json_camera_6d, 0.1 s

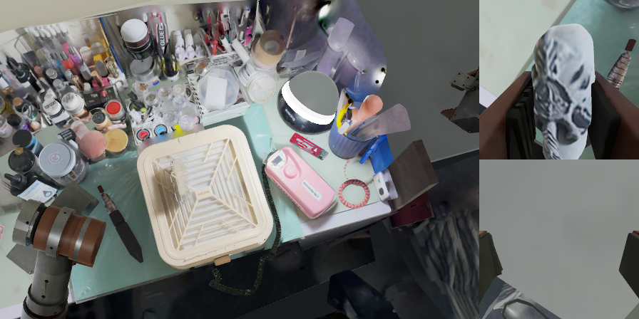R 421 -119 992, -12 0 99, 52 -85 6, 72. L -303 122 914, -16 16 97, 60 -77 22, 27. Camera 1021, 0 -29 -96
{"right": {"position": [0.421, -0.119, 0.992], "rotation": [-0.849, -0.519, -0.097, 0.516, -0.854, 0.063], "gripper": 0.072}, "left": {"position": [-0.303, 0.122, 0.914], "rotation": [-0.785, -0.619, -0.027, 0.599, -0.769, 0.223], "gripper": 0.027}}

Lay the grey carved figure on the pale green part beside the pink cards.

{"right": {"position": [0.421, -0.119, 0.992], "rotation": [-0.849, -0.519, -0.097, 0.516, -0.855, 0.064], "gripper": 0.072}, "left": {"position": [-0.344, 0.150, 0.927], "rotation": [-0.915, -0.391, -0.095, 0.356, -0.897, 0.262], "gripper": 0.000}}
